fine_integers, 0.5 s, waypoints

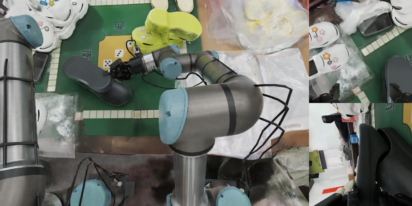R 483 250 129, -29 94 -17, -7 -20 -98, 31. L 421 508 295, -1 0 -100, 88 -47 -1, 88. Camera 74 6 975, 33 4 -94, 5 -100 -2
48305,25021,12890,-17484,-1511,3177,3066,42135,50837,29486,-26844,-16138,98,8760

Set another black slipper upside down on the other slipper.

48389,24834,12943,-17518,-1505,3172,4987,42135,50837,29500,-26846,-16137,90,8727
